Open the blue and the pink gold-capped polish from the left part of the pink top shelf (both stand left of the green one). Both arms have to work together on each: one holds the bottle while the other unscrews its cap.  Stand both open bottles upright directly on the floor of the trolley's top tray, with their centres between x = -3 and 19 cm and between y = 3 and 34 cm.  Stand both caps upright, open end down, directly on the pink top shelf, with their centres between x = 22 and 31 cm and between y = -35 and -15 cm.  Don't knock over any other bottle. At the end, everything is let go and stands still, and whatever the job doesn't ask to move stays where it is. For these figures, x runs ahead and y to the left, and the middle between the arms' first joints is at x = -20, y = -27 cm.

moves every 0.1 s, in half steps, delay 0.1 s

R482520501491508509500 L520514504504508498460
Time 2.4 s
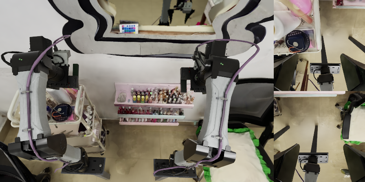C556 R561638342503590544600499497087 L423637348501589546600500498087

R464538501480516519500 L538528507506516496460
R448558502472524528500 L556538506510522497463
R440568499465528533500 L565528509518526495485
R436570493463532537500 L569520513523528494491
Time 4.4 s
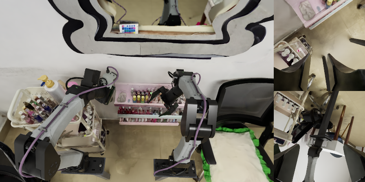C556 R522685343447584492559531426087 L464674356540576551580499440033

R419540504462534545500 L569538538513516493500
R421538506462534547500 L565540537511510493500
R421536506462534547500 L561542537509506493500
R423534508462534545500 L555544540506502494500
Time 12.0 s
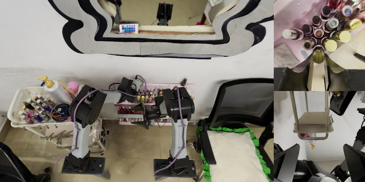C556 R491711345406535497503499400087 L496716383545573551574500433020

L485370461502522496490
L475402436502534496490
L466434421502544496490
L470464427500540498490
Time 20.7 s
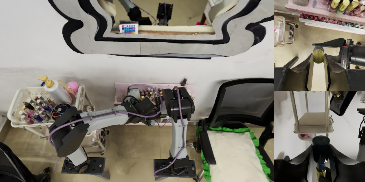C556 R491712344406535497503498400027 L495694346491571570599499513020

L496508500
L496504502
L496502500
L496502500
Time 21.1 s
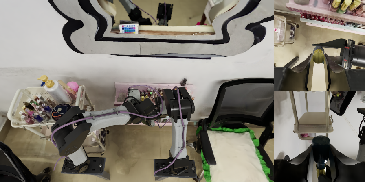C556 R491712344406535497503498400027 L495695346490571569599500514020

hold
hold
L498482500
L498460500
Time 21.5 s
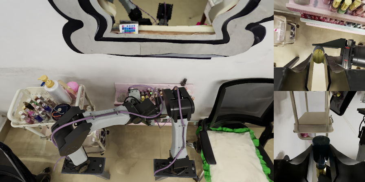C556 R491711344406534497503499400027 L495695346490571570599500514020

L498428504
L498406506
L490420521500514498490
L485440537502528498490
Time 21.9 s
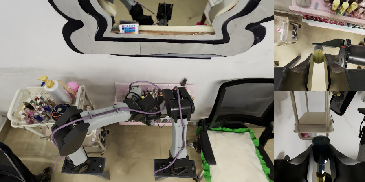C556 R491711345406534497503498400027 L496688347489572569599502513020

L474470552500542498490
L477490568502548498490
L484504573502556496490
L498502576507562492490
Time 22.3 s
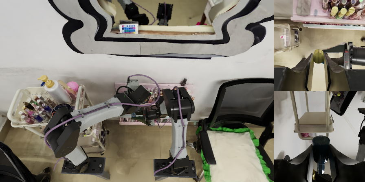C556 R491711345406534497503498400027 L492685353496573568600504501020

L504498581509564489490
L508494583511566489490
L510498583511566489490
L510508581509568491490
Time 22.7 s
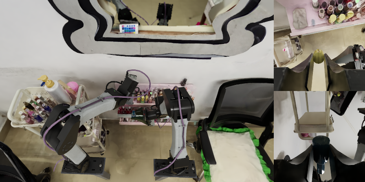C556 R491711345406534497503498400027 L487688365516575564596502474020

L510512581509568493490
L511500585511568491490
L515486591515568487490
L513484591515568485490
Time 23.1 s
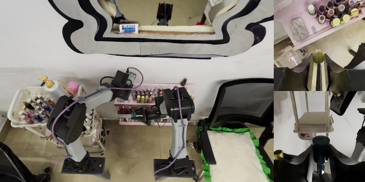C556 R491711345406534497503499400027 L484695375531578554586501449020

L511492585515568487490
L508502575513568489490
L507520559509562491490
L507530545507552490490
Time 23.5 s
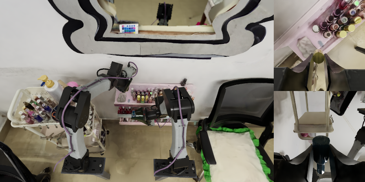C556 R491711344406534497503499400027 L484697389548575545569500428020

L506524527505538490490
L509522517505526492490
L509514517507518490490
L508512521509512491490
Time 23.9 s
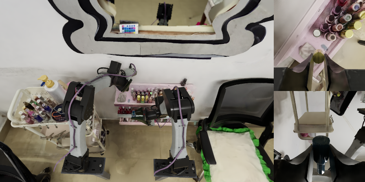C556 R491711344406534497503499400027 L484704392555575536557498418020

L506512523509510491490
L506506527511508491490
L506502527511506491490
L508500527511506489490
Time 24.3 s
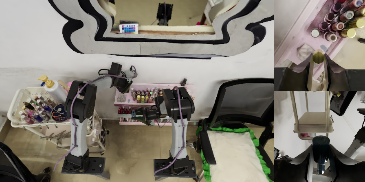C556 R491712345406535497503499400027 L485709392555576534555497416020

L508500527511504489490
L508502525511504489490
L508500523511504489490
L506496521509504491490
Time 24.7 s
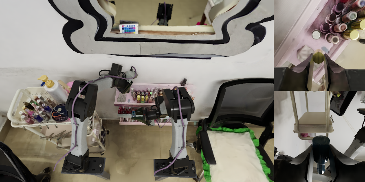C556 R491712345406535497503499400027 L485711393556576535555498416020

L505494516509504491490
L505494514507504490490
L505492514507504490490
L505492514507504490490
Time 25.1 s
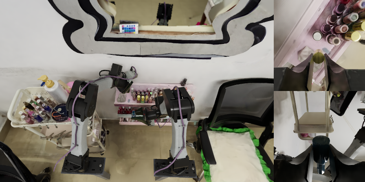C556 R491712345406535497503499400027 L486711394556575535555499416020

L503494512507504492490
L499496510504504494490
L496500506
L496502500
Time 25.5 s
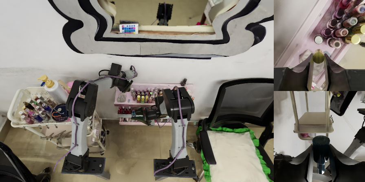C556 R491712345406535497503499400027 L486710396559572536553499415020

hold
hold
hold
hold
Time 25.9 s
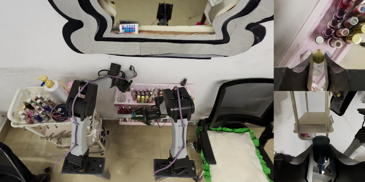C556 R491712345406535497503499400027 L486710396560571536553499415020

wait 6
L500516498
L500530500
L500546504
L502558506
L501560508
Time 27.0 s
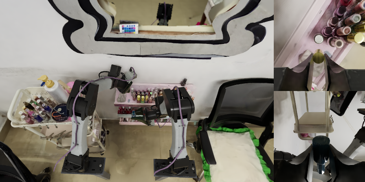C556 R491712345406535497503499400027 L486715395560572535552498415020

L501554510
L503534512
L503526512506498498490
L501522512506498498490
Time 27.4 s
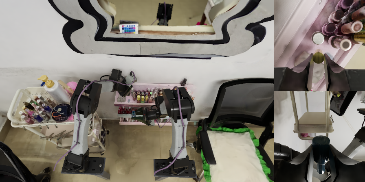C556 R491712345406535497503499400027 L486723395559573534553497415020

L501524510
L502520506
L500520506
L500518506
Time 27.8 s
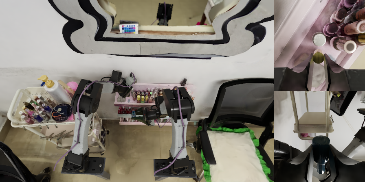C556 R491712345406535497503499400027 L486726395560572535552498415020

L500520506
L500518504
L500518504
L500518504
